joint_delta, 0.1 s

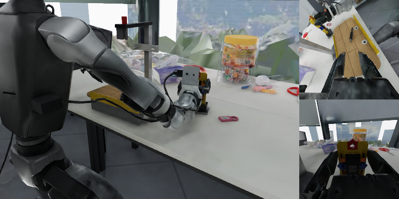R joints -39 -46 60 49 85 -55 27, 398 -236 112, 93 32 20, 32 -95 3, 64. L joints -67 78 -77 -22 -33 -7 -31, 233 34 106, 8 -79 -60, -88 22 -41, 31. Camera -289 -607 359, 71 59 -38, 64 -77 0

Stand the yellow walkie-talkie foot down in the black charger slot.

R494526490542514497538459 L500500500500500500500501
